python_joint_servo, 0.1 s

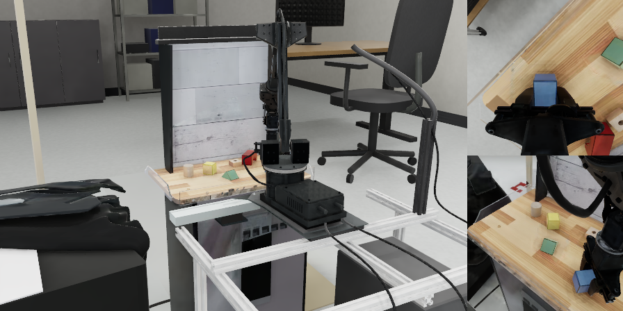R joints -26 11 40 1 38 18, 225 -109 36, -1 0 -100, 71 70 -1, 28. Camera -836 561 436, 85 -44 -29, -46 -89 -1
arm.servo_j([-0.451, 0.184, 0.705, 0.021, 0.671, 0.321])
arm.gripper.move(0.028)

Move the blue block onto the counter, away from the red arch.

arm.servo_j([-0.464, 0.184, 0.700, 0.023, 0.677, 0.321])
arm.gripper.move(0.016)
